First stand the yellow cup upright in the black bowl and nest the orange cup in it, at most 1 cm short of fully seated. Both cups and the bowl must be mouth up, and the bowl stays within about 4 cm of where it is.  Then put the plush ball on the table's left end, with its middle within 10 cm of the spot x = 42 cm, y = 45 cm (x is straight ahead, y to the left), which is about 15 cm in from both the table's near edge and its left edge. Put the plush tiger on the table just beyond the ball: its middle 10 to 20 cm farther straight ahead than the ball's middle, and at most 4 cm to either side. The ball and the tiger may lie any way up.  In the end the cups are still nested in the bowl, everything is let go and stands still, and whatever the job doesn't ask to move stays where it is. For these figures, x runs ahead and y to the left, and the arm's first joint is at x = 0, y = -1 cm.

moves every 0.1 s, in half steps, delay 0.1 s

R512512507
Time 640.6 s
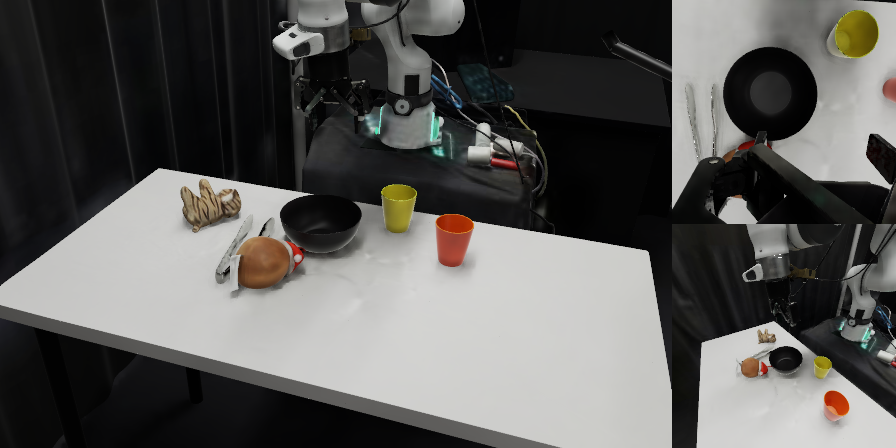C531 R504625545510599508595493469085e541511640

R523524513
R538540520497500503500
R545544524496500505500
R549548529495500506500
R544546528495500506500
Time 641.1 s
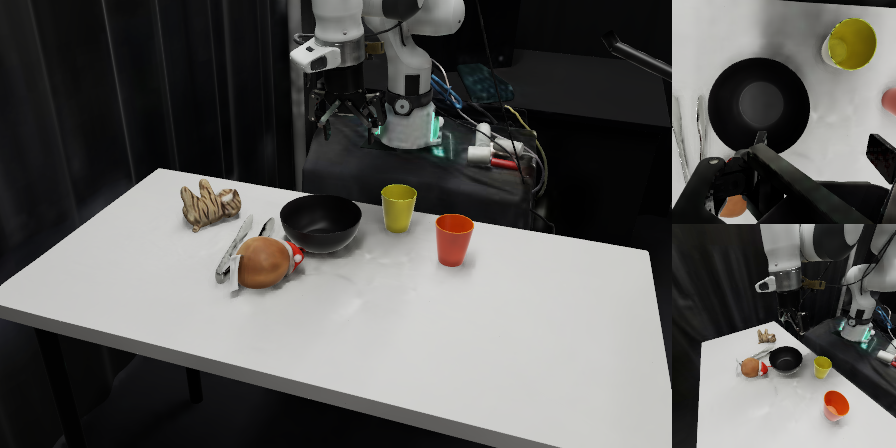C531 R513634550508599507595494469085e542511643

R543546527496502505500
R545546527496502505500
R545546527496500505500
R545546527495500506500
R543546527493500505500
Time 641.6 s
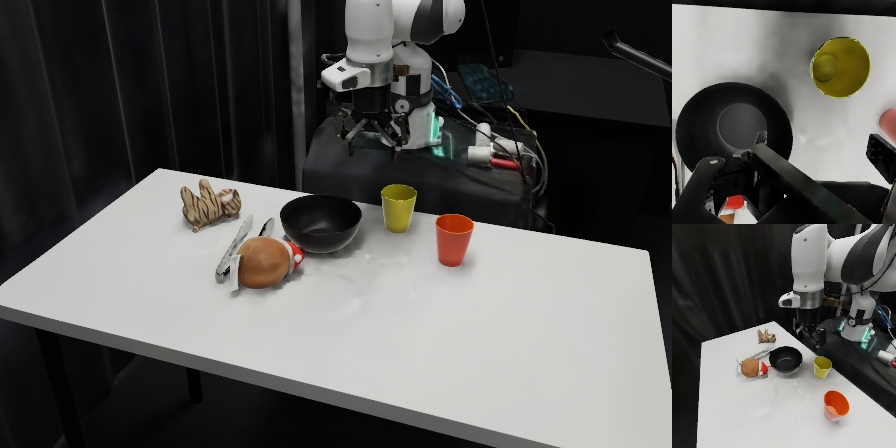C531 R525648558504600504595497469085e545510645

R544546525493500505500
R526528516
R518516509
R515516507
R524526515500500503500
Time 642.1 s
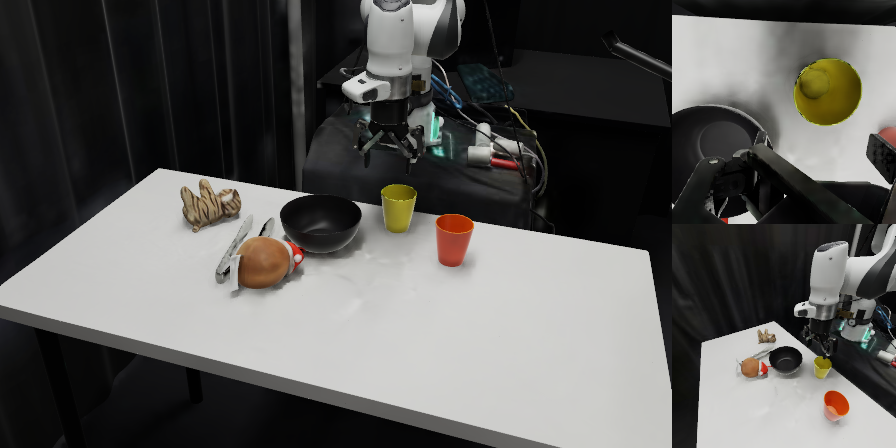C531 R531654561502600502595498469085e546510645

R524526512
R515514507
R510510503
R512512504497500500500
R513514506
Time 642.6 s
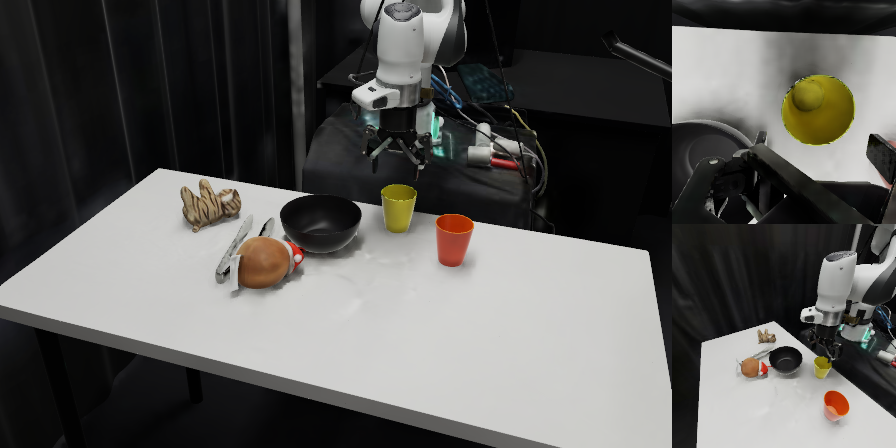C531 R536659564501600501595499469085e546510643

R511512506
R507506503
R509508502
R510510503499500502500
R510510503
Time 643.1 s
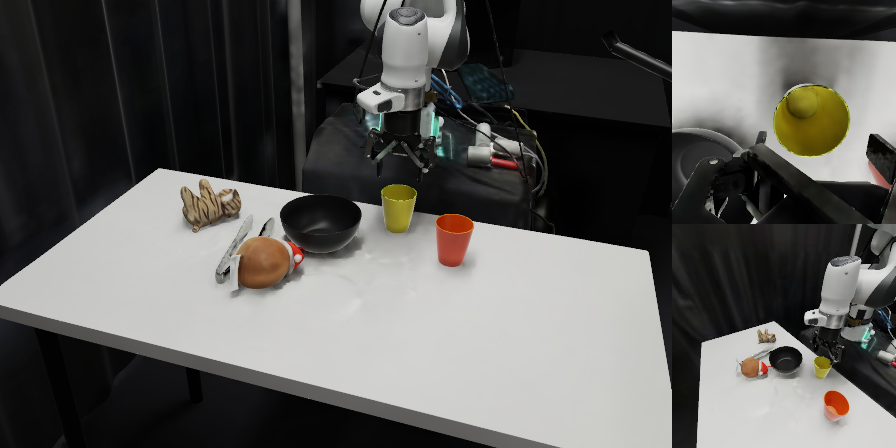C531 R538661565501600500595499469085e546511642

R506504502
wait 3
R496510502
R493520505
R493530505
R496530502
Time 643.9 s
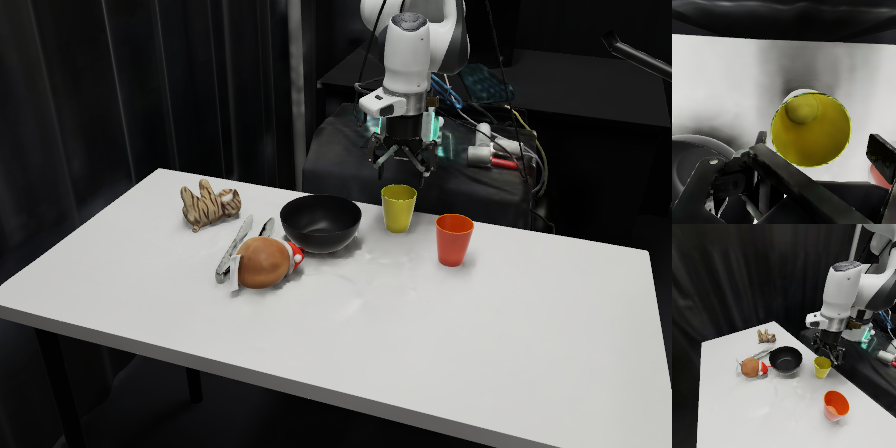C531 R538665566501600500595499469085e545511639

R498518499
R498514499
R497512497
R498518499
R498518499
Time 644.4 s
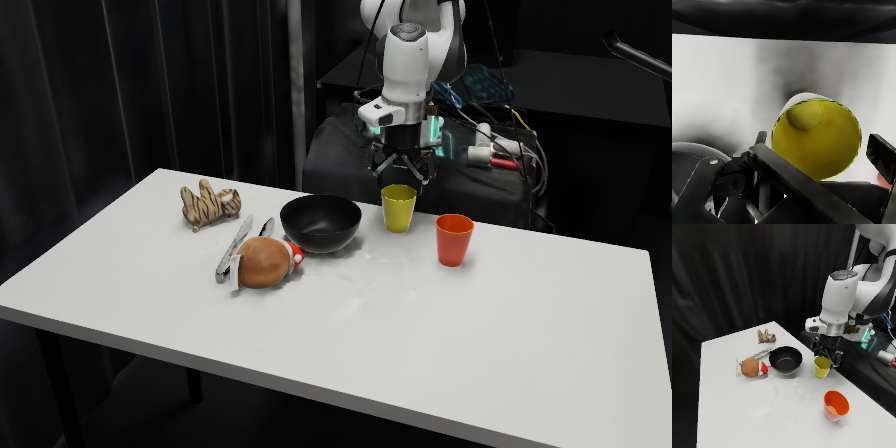C531 R538669566501600500595499469085e544513634

R498512499
R498510499
R498512499
R498510499500502500460
R498506499500502500460
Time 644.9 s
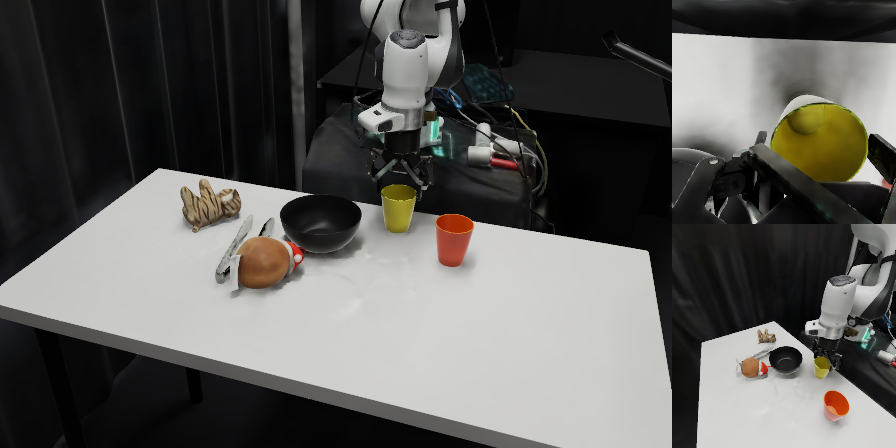C531 R538672566501600500595499469080e543514631

R498500499500500500460
R497500500500500500460
R497500500500500500460
R498500499500500500460
hold
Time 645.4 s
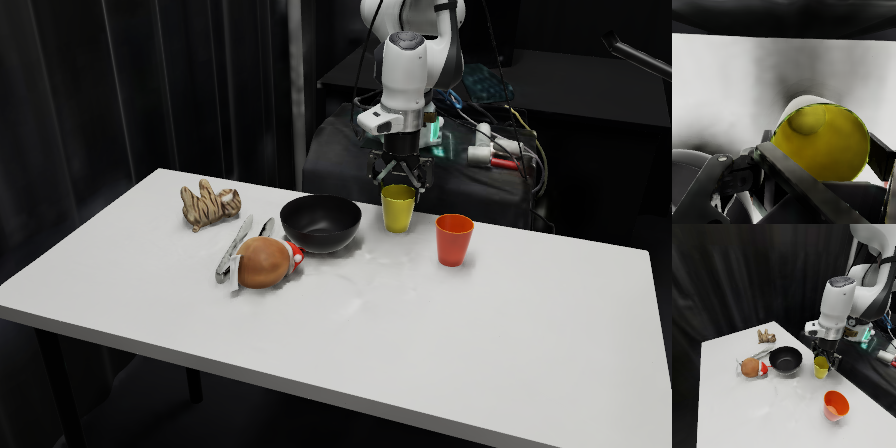C531 R538672566501600500595499468077e543513632

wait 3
R500486500
R500472500
R497448500
R496436502
R475422495
R459414487
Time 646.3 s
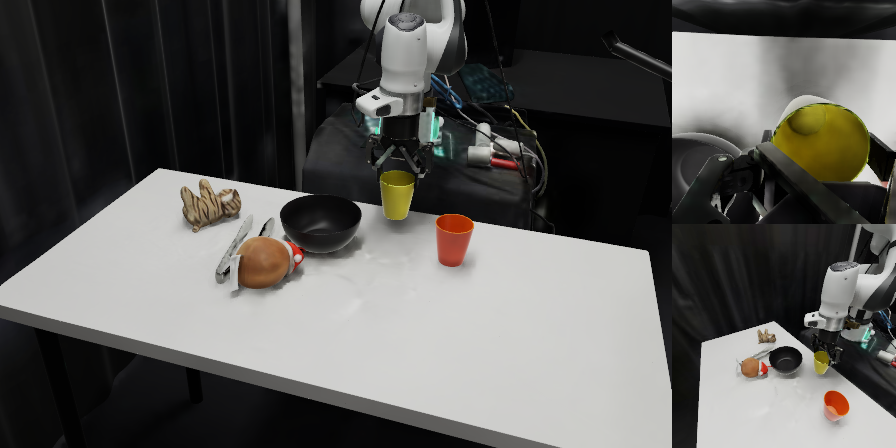C531 R534657565500600500595500469077e546511642

R441434481
R440462479
R438490478
R435494476
R432498476
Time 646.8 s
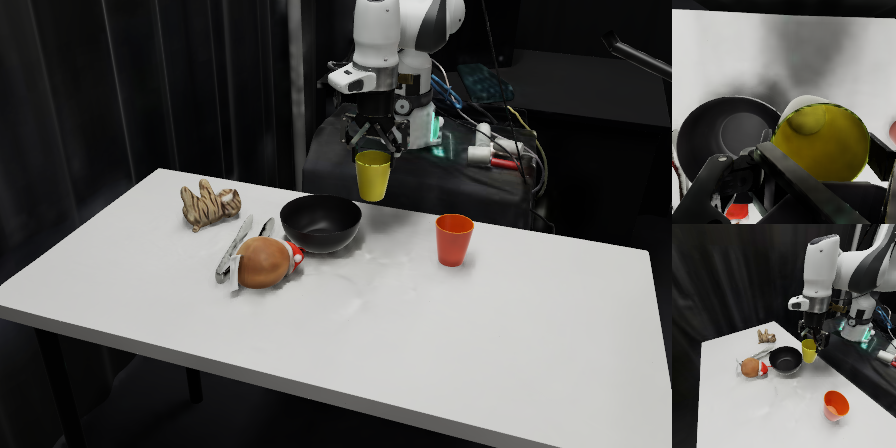C531 R518649559501600500595499468077e544510646

R434502477
R442506479
R453504482
R460502486
R464500487
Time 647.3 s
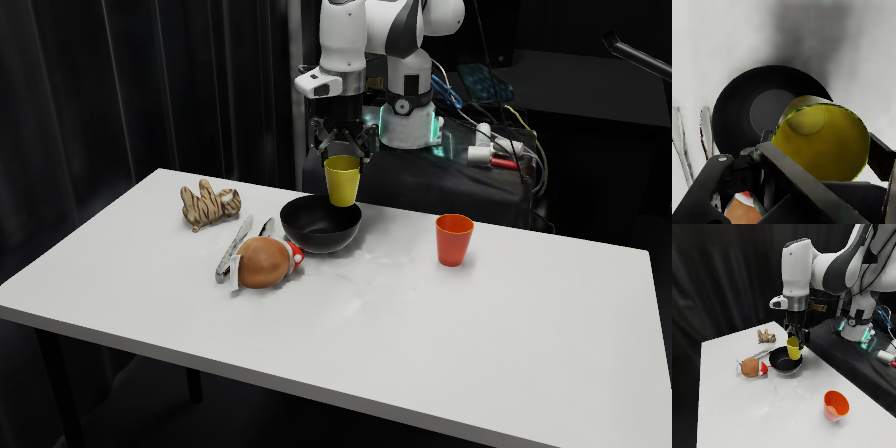C531 R504650554501600500595499468077e540512639

R472500490
R479502491
R482502493
R482500493
R487500494
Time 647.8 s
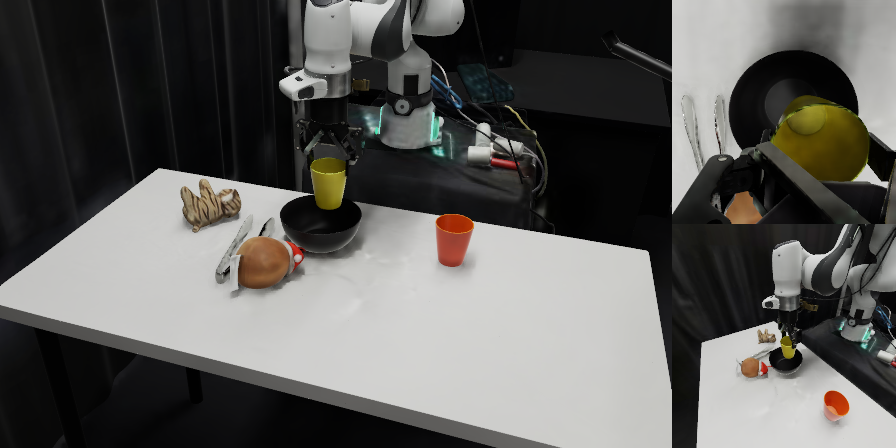C531 R499650553500600500595500469077e538513636

R491500495
R491502495
R488500496
R488500496
R494500498
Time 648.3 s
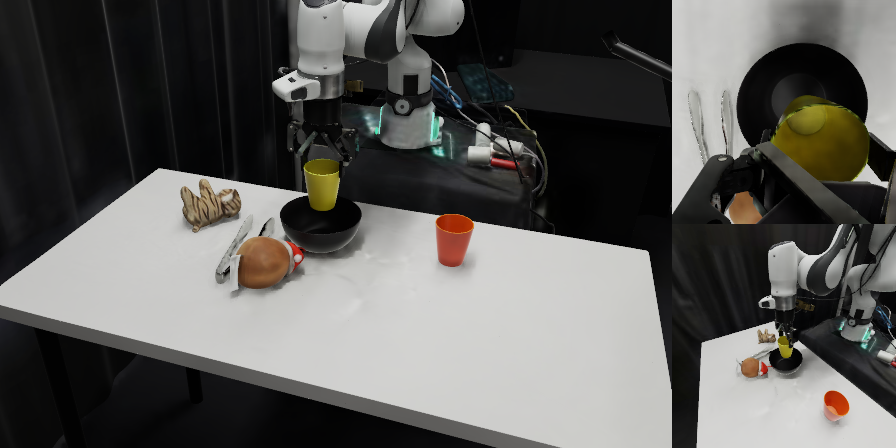C531 R496650552500600500595500469077e537513635

hold
hold
hold
R500520497
R498540499
R497556497
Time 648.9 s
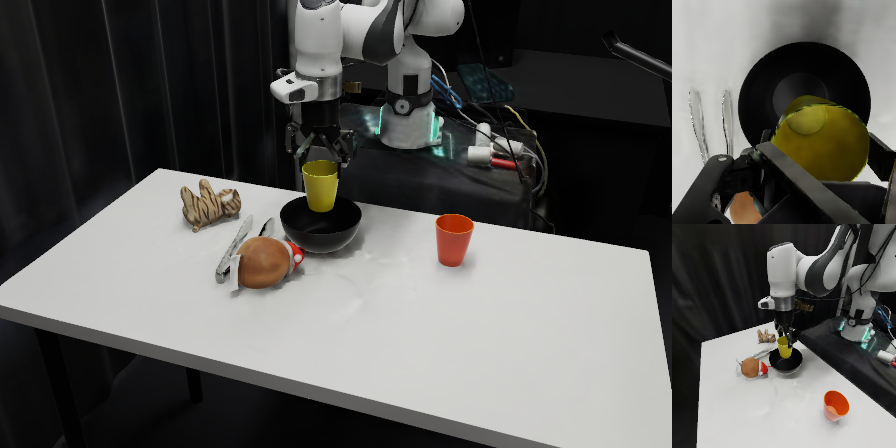C531 R496654551501600500595499469077e536514633

R498554499
R498526499
R500524500
R500524500
R500534500
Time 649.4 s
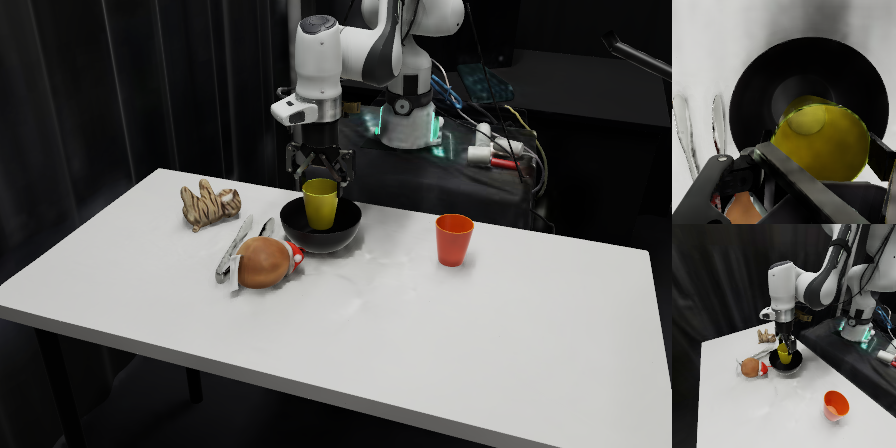C531 R496663552501600500595499469077e533517626

R498522499
R498514499
R498512499
R498518499
R498516499
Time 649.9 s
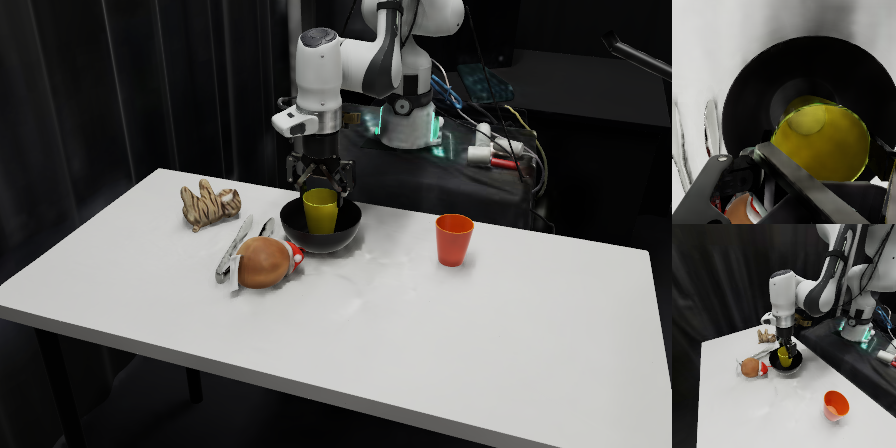C531 R496668551501600500595499469077e531519623

R498508499
R498508499
R498512499
R498512499499500502514
R498506499499500502508
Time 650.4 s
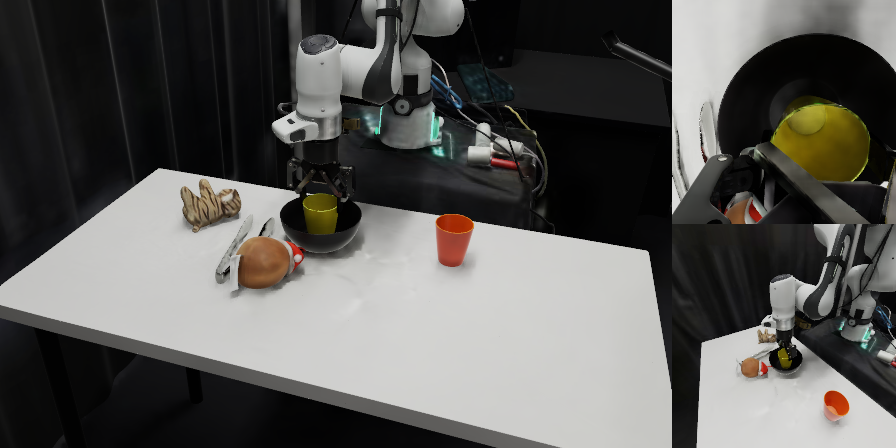C531 R496671551501600500595499469080e530520621

R499500502500500500508
R499500502
hold
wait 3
R500488500
R500476500
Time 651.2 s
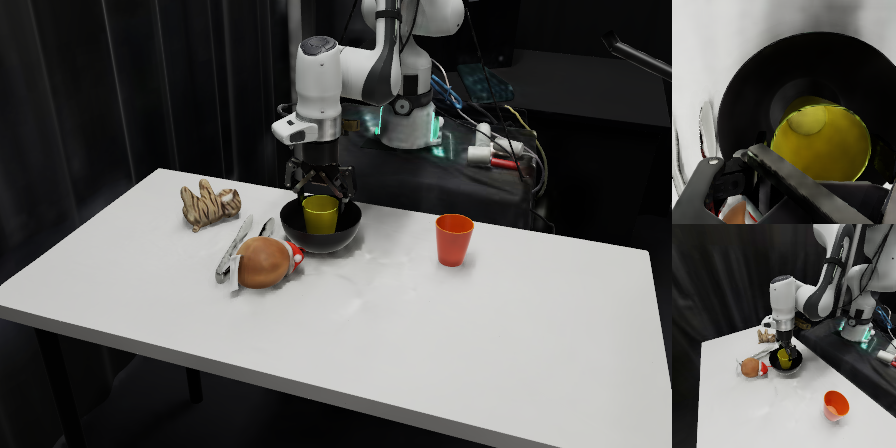C531 R496670551501600500595499468085e532519623

R508452499
R517440498
R540450492
R558468485
R571488483
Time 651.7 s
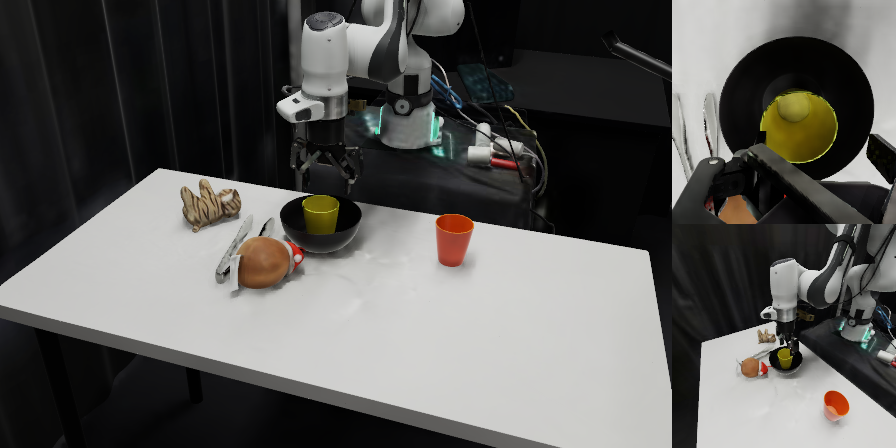C531 R505659549501600500595499469085e536515628

R569490481
R568492483
R568496483
R568502483
R566502482
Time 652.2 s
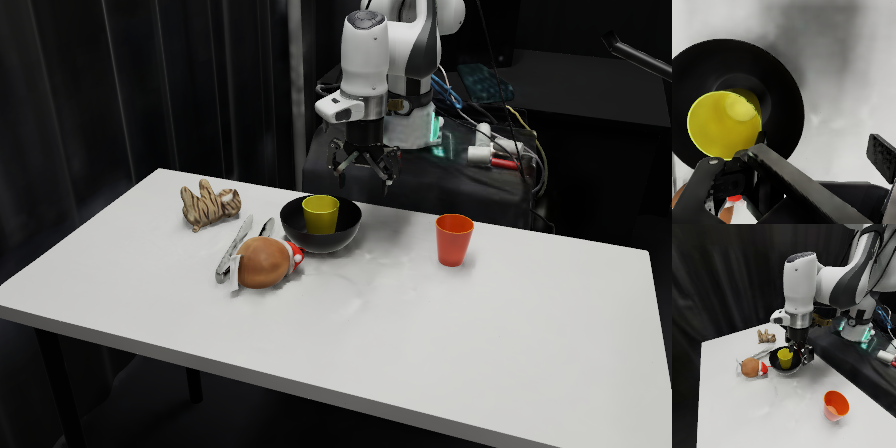C531 R521658544501600500595499469085e540515629

R568504480
R569508479
R567508477
R566508479
R568506480
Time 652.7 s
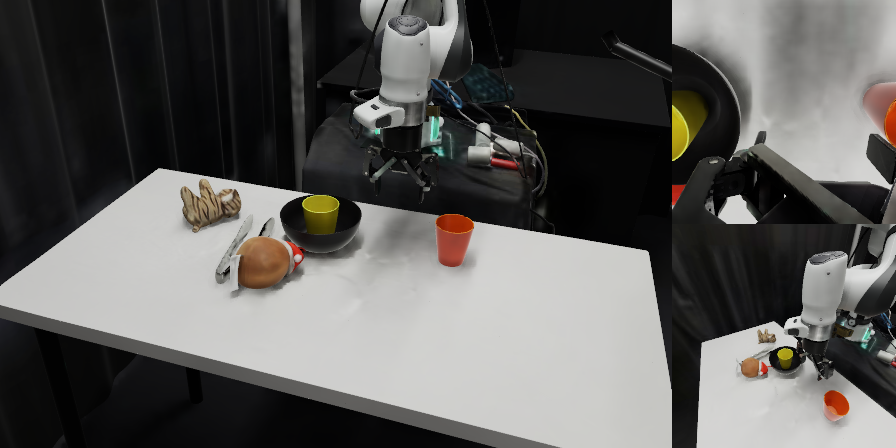C531 R538659539501600500595499469085e543516626

R568506480
R560506479
R552506483
R544506487
R540504489
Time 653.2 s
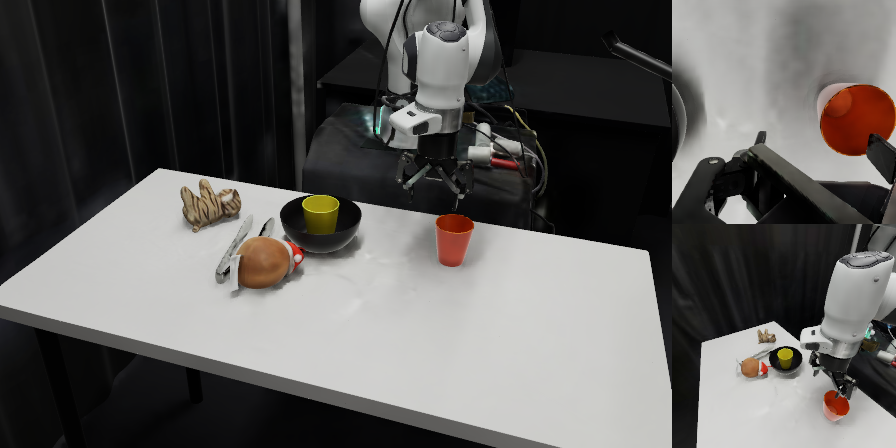C531 R553660535501600500595499469085e546517622

R532502490
R523502490
R521502494
R518504494
R517502495
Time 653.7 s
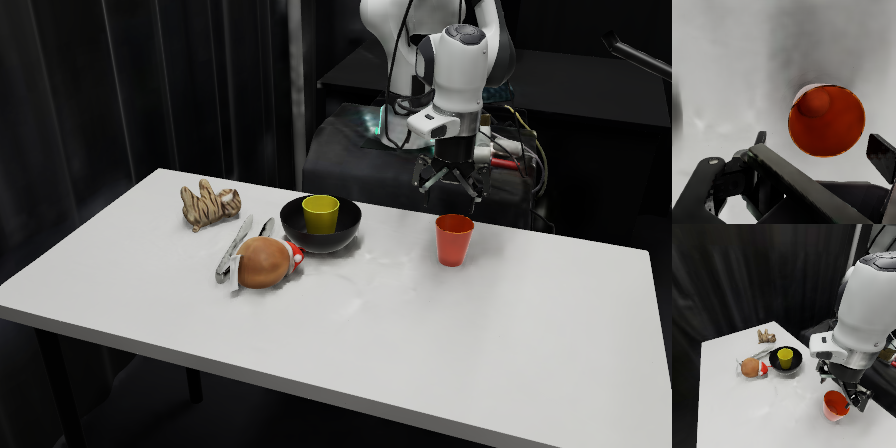C531 R560661533501600500595499469085e548518620

R511502496
R511502496
R514502496
R515502494
R510500498
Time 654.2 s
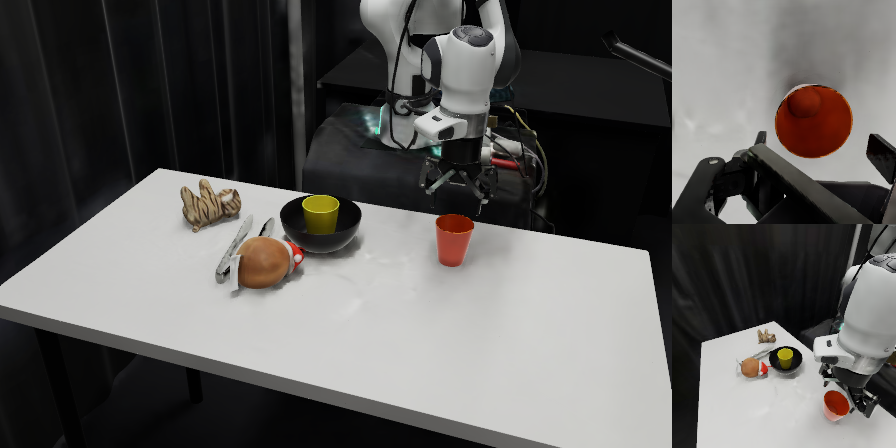C531 R563661532501600500595499469085e548518619

hold
hold
hold
R499510504
R498520509
R498528506
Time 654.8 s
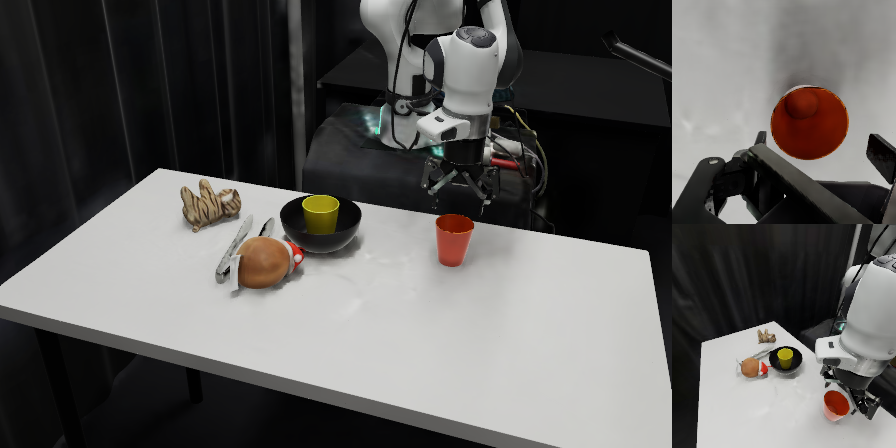C531 R563663533501600501595500469085e549519618

R497528503
R498516499
R500514500
R500512500
R500518500
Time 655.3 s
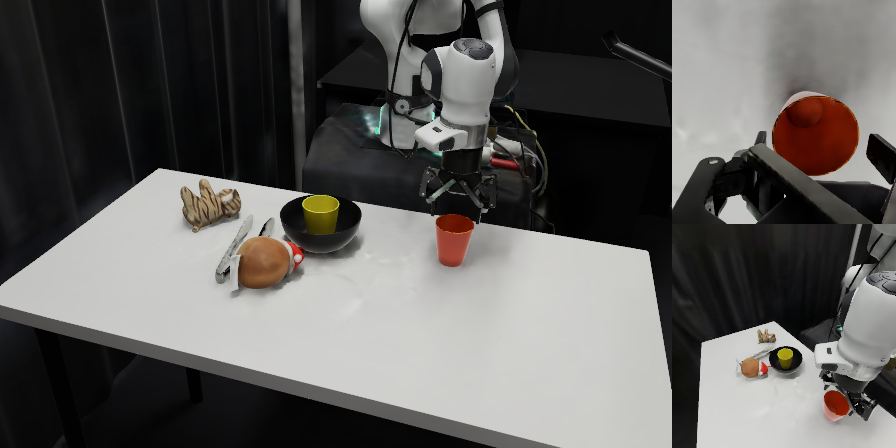C531 R563668534501600500595499469085e548521615

R501518498
R500510497
R500510497
R500512497
R501510498499500502460
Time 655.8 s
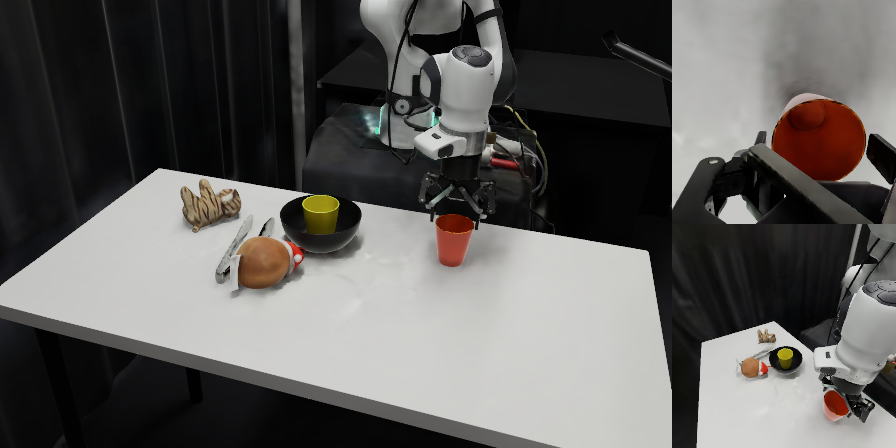C531 R563671534501600500595499469085e548522613

R501506498499500502460
R500498500500500500460
R500500500500500500460
R500500500500500500460
R500500500500500500460
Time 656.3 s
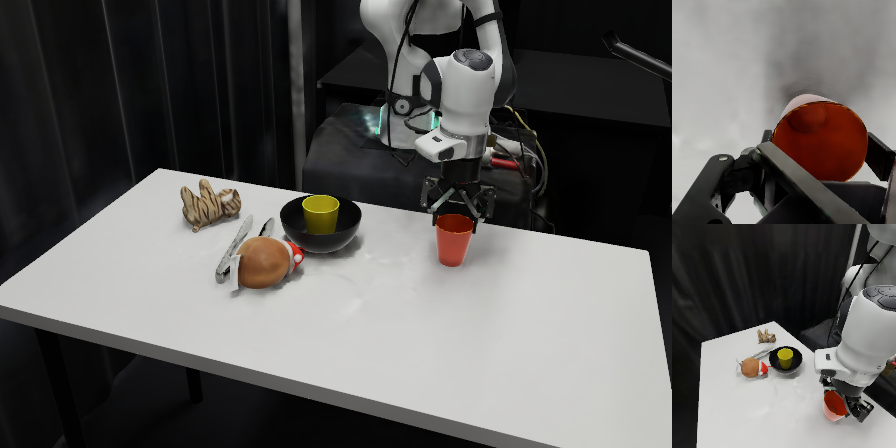C531 R563671534500600500595500469077e549522613

hold
R500486500
R500472500
R499448502
R496436505
R478418511
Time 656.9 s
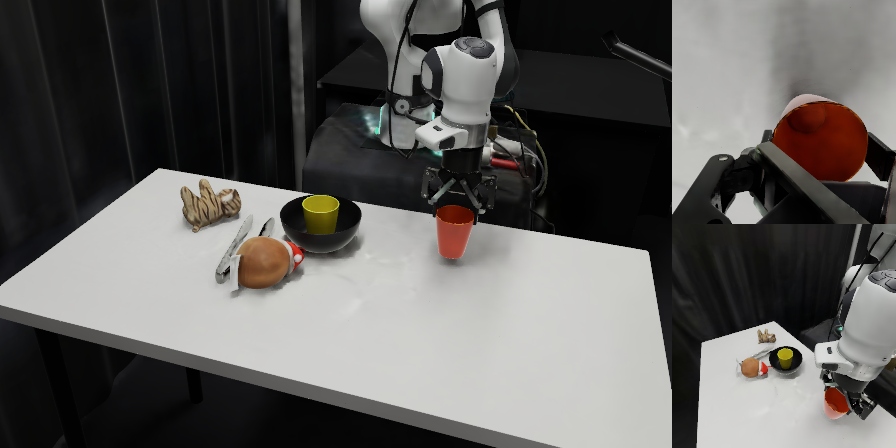C531 R562662533500600500595500469077e549519619

R460410514
R449426518
R452448518
R446472518
R438474516
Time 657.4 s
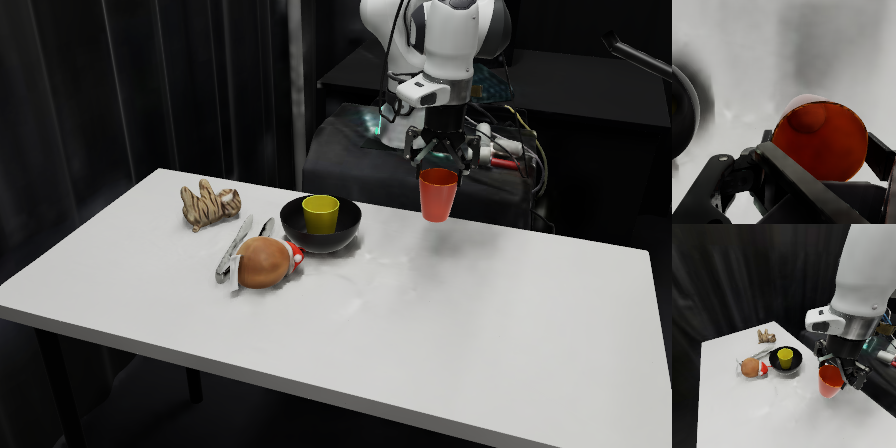C531 R548645537500600500595500468077e547513634

R432480520
R435486520
R435494520
R434496521
R432500520
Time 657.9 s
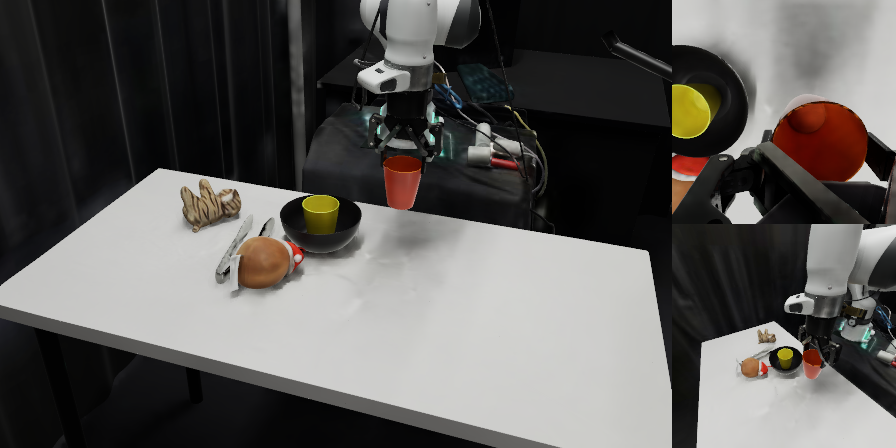C531 R532642541500600500595500468077e545511638

R432502520
R434502518
R434502518
R432502520
R434502518
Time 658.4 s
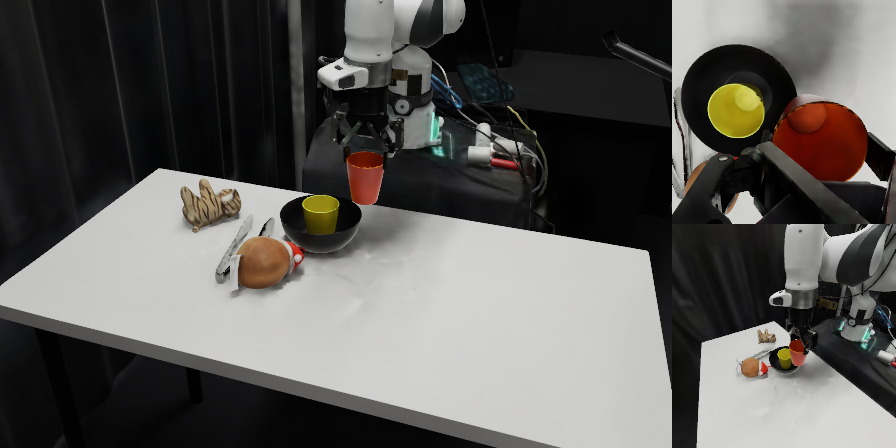C531 R513643547500600500595500468077e542511640

R460502511
R472502506
R473504504
R460504508
R460504508
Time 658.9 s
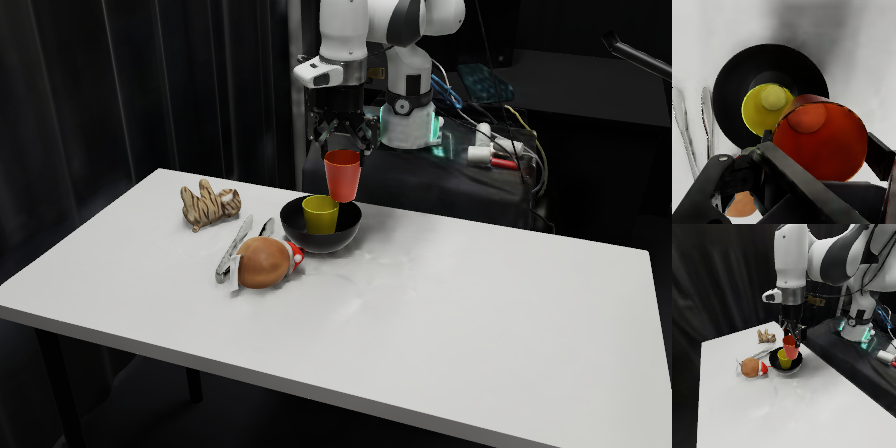C531 R504643549500600500595500468077e541511640

R479502504
R483502502
R482502503
R478502505
R482502503
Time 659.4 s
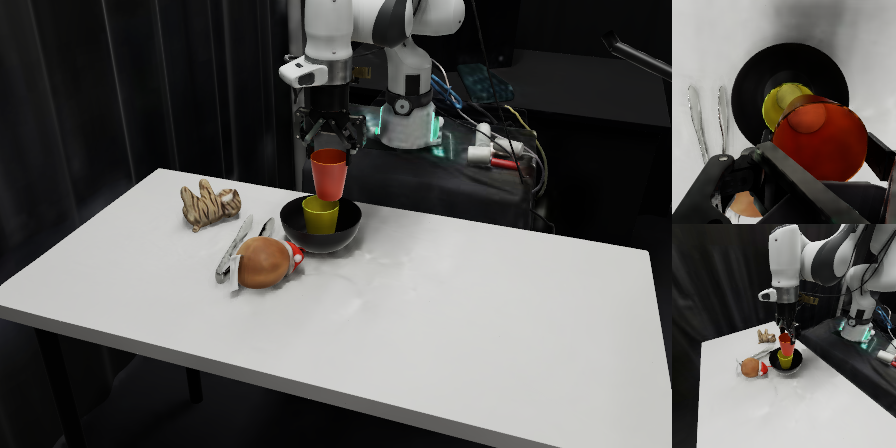C531 R499643551500600500595500468077e539512640

R490502500
R489502501
R486502504
R485502503
R492500501
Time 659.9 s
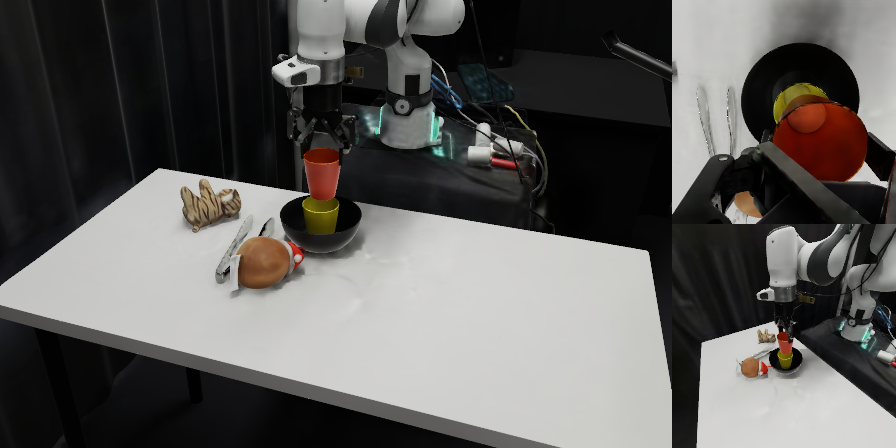C531 R496643552500600500595500468077e539512639

hold
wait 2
R501522498
R501542498
R500560497
R498558499
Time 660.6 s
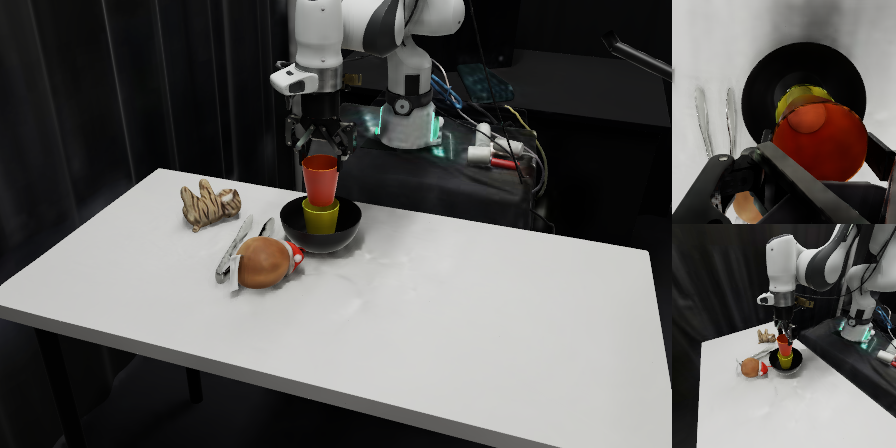C531 R496650551500600500595500469077e537513635

R498532499
R500528500
R500528500
R500536500
R500528497
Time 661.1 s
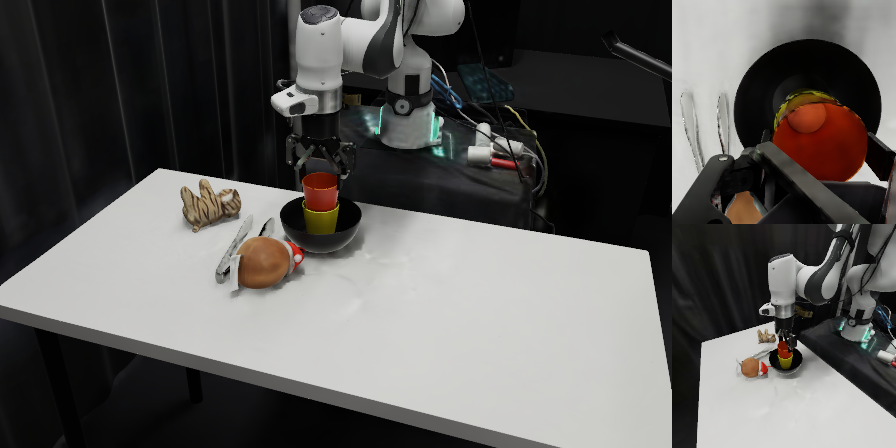C531 R496660551500600500595500469077e535515629

R501516498
R500514500
R500518500
R498518499
R501510498
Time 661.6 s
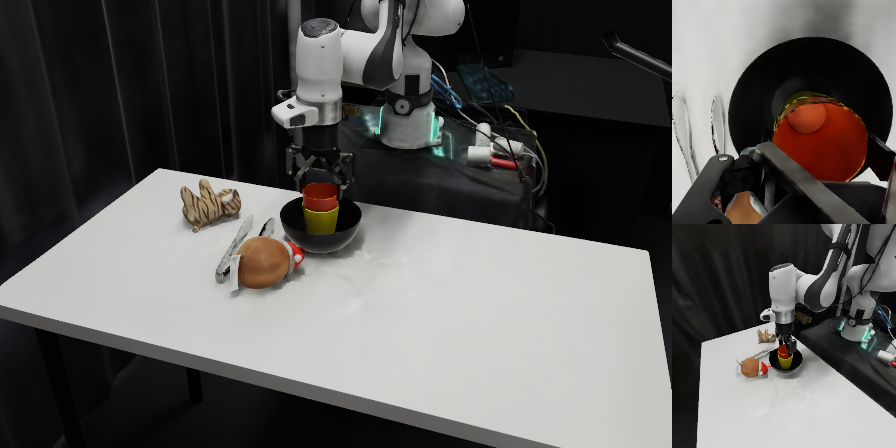C531 R496664551500600500595500469077e534517625

R500508500
R500510500
R498510499500500500514
R498506499500500500509
R500500497500500500509
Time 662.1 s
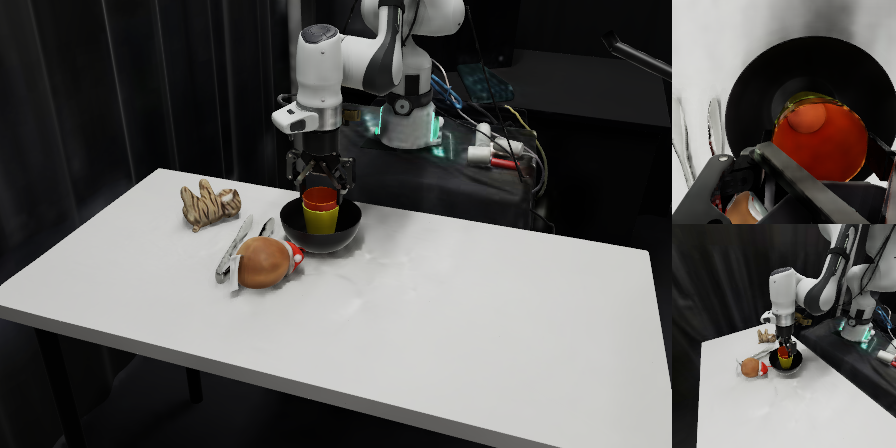C531 R496666551500600500595500469082e533518624

hold
hold
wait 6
R500488500
R500476500
R497452497500506500500
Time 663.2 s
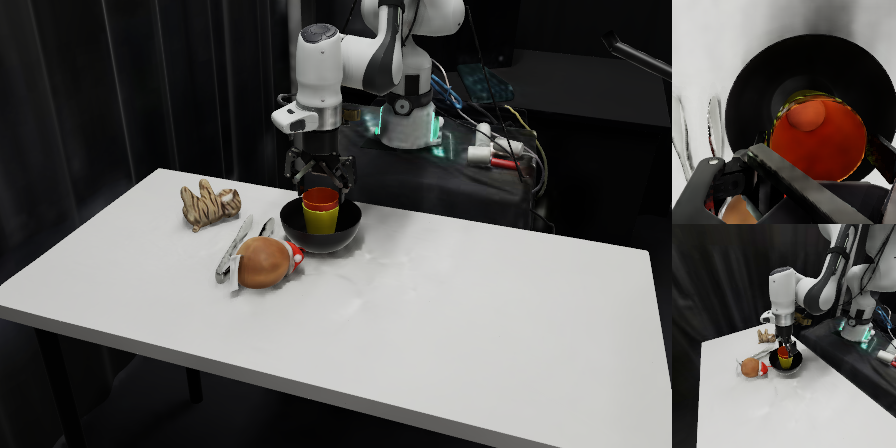C531 R496662551500600500595500468085e534517625

R495438493500510500500
R482444475500518500500
R470460458500524500500
R463484444502528501500
R463494441501530498500
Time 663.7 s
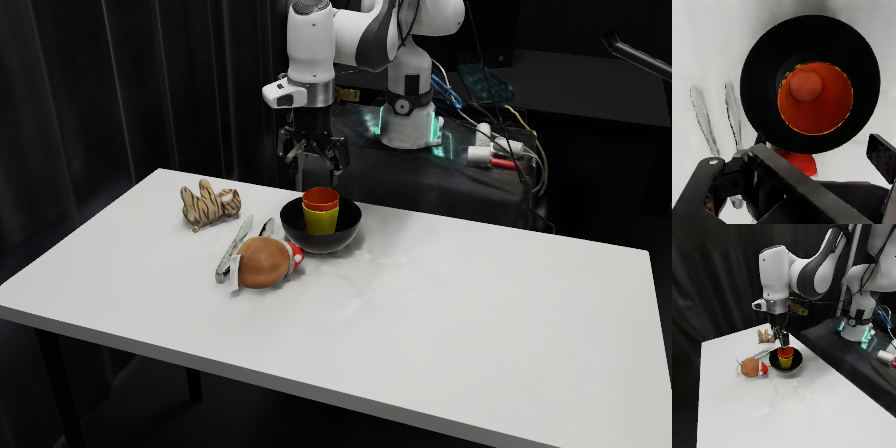C531 R489652542500600500586500449085e533517626

R461500440501530498500
R459502439500530500500
R466510447502526501500
R475514454500522500500
R478518464500518500500
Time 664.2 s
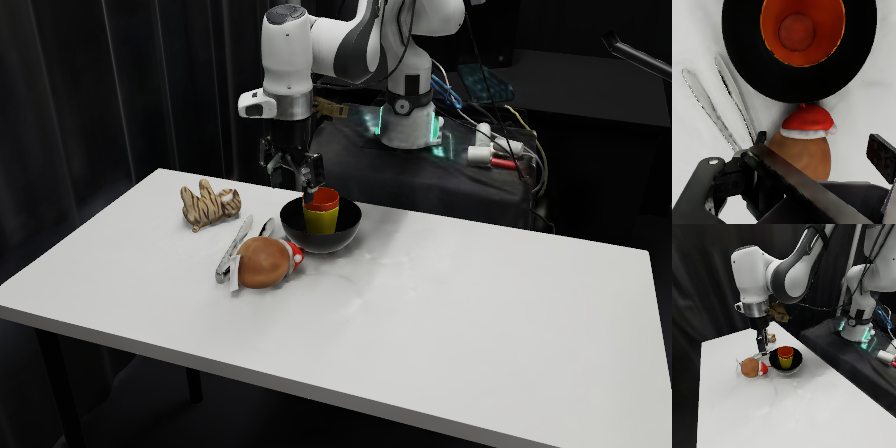C531 R482653529500600500572500431085e530523616

R480518471500514500500
R486518479500512500500
R491518485500510500500
R493516492500506500500
R496516492500504500500
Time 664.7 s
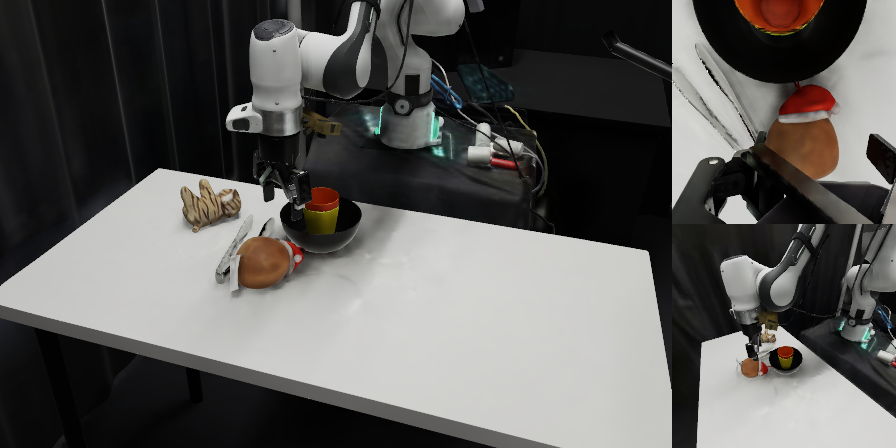C531 R478658524501600500565500424085e528528610

R495514491500504500500
R497508495
R497510497500504500500
R498512499
R498512499
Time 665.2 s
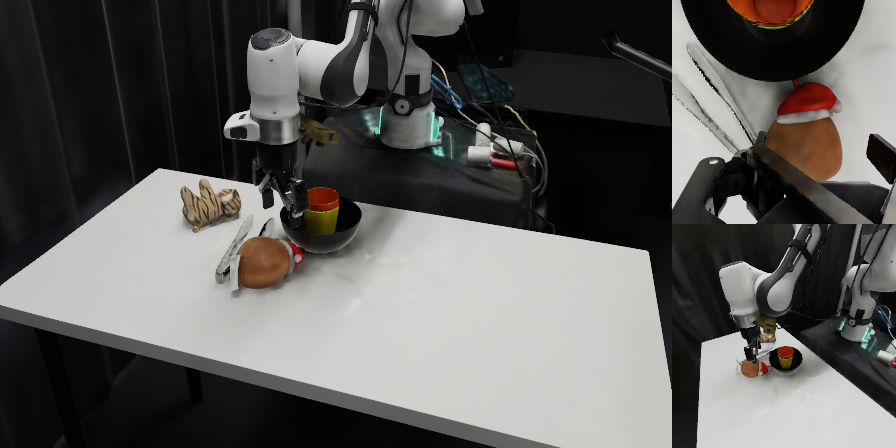C531 R478662523501600501562500422085e527530608

R498508496
hold
hold
hold
hold
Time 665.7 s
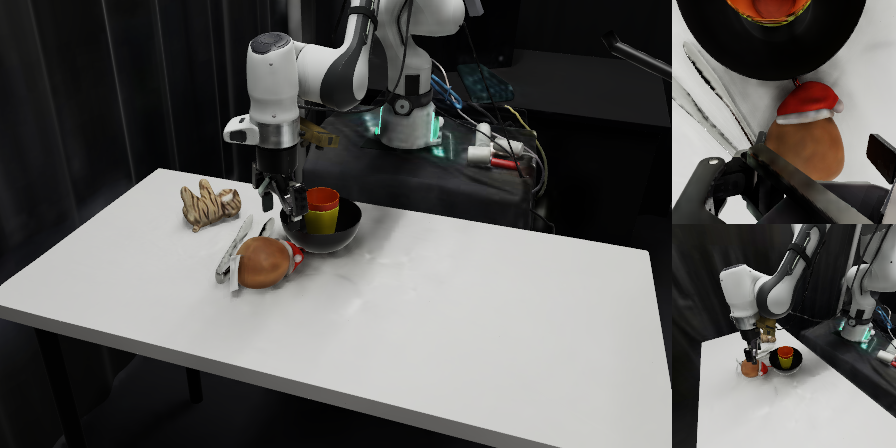C531 R477662523501600500562500422085e526531606

R498520499499502502500
R495538496
R497554497
R500552497
R500526497
R500522497
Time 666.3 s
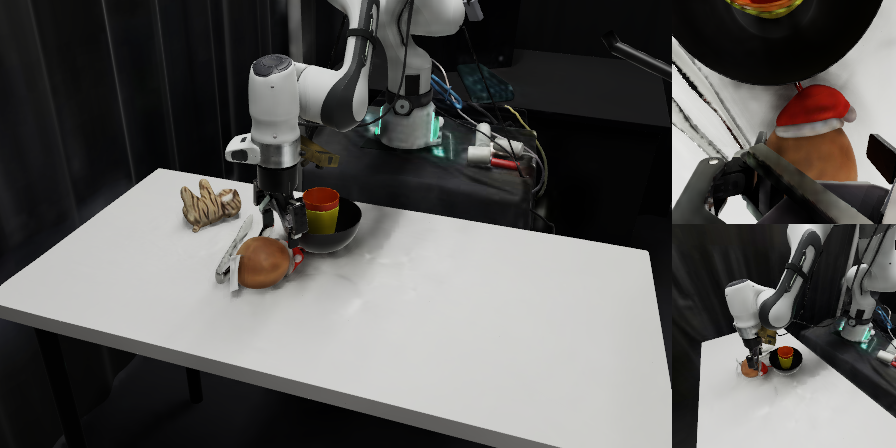C531 R477673523500600500561500421085e525536602

R500524497
R500532500
R500522497
R500512497
R500510497
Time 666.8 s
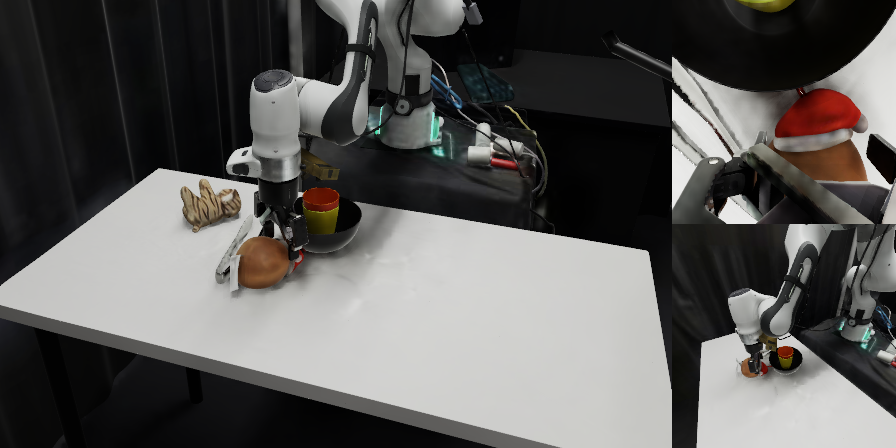C531 R477678523500600500561500421085e524539600

R500518500
R500516497
R500510497
R501508498
R500510500
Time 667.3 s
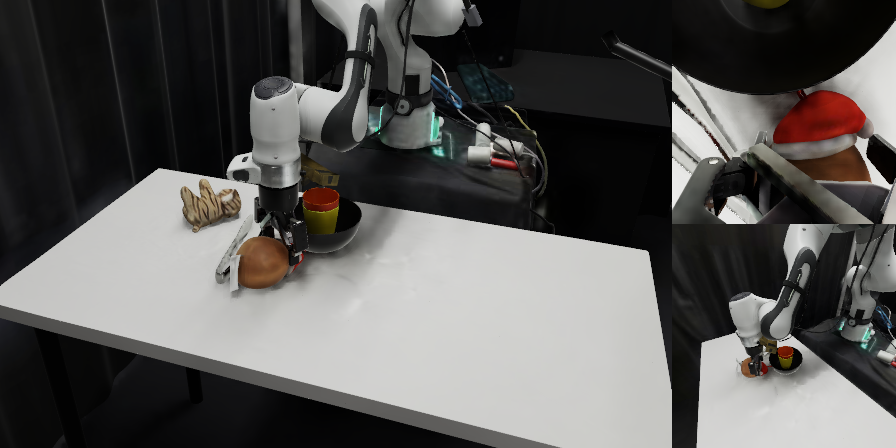C531 R477682523500600500561500421085e523540598

R501508498500500500460
R500504497500500500460
R500500497500500500460
R500500500500500500460
R502502501500500500460
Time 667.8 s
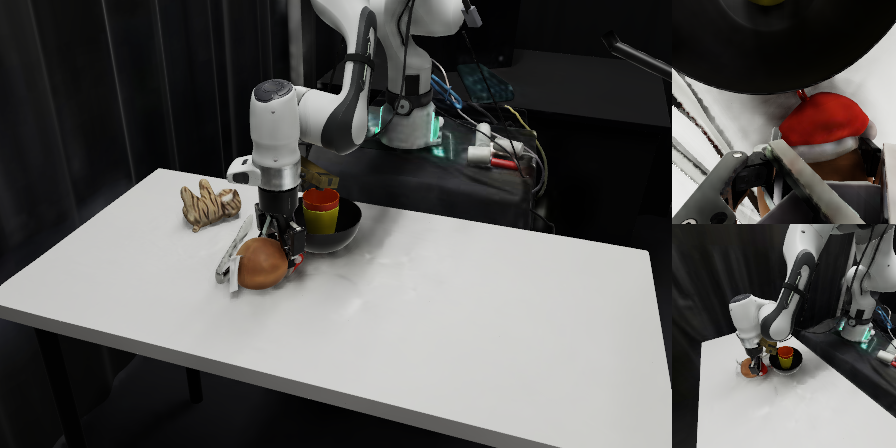C531 R477682522500600500561500421063e523541598

R502502501500500500460
R502502501500500500460
hold
R502496491
R504492483
R504482473
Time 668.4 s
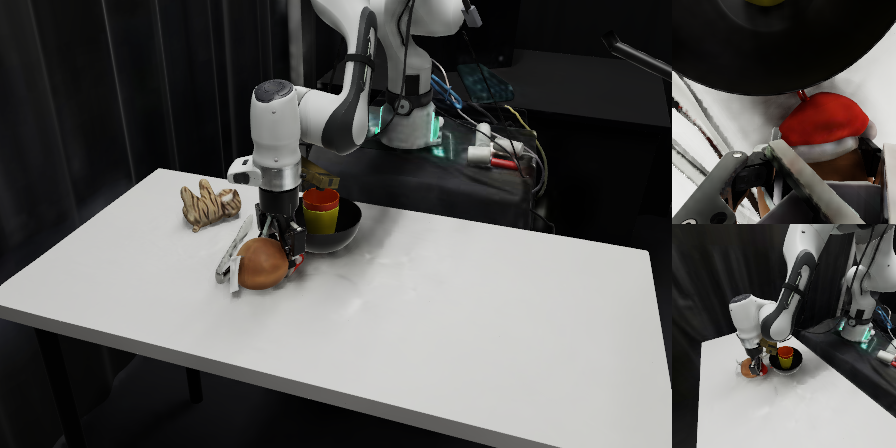C531 R478682520500600500561500421063e524541598

R502476468
R502462468
R503452471
R505422484
R507398495500502500490
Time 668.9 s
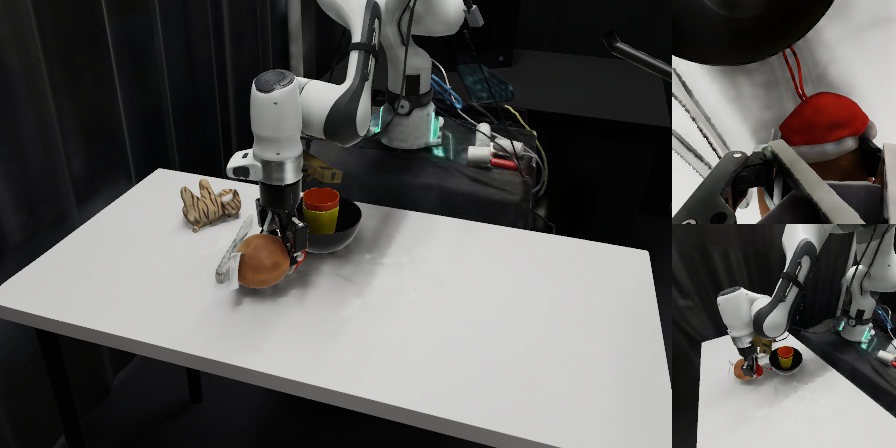C531 R479672514500600500561500421063e526538600

R529394505500504500490
R548406511503506500490
R564448510502506501490
R565472509
R564498513500504500490
